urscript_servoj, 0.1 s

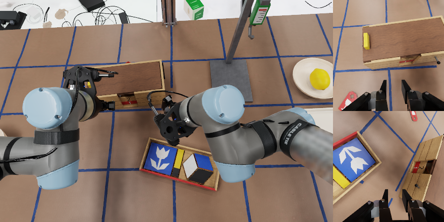R joints 110 -81 124 -159 -74 257, 446 10 150, 27 41 -87, 73 50 46, 29. L joints -93 -87 -132 -24 92 0, 489 224 180, 45 1 -89, -4 -100 -3, 30. Camera 177 -12 798, 42 4 -91, -2 -100 -5
servoj([1.9259, -1.4117, 2.1699, -2.7667, -1.2881, 4.4783]) # right
rq_move(172) # right
servoj([-1.6222, -1.5149, -2.2986, -0.4210, 1.6016, -0.0052]) # left
rq_move(169) # left

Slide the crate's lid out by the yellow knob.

servoj([1.9465, -1.3938, 2.1007, -2.6815, -1.3348, 4.5383]) # right
rq_move(174) # right
servoj([-1.5939, -1.5458, -2.2842, -0.3657, 1.5992, -0.0027]) # left
rq_move(168) # left
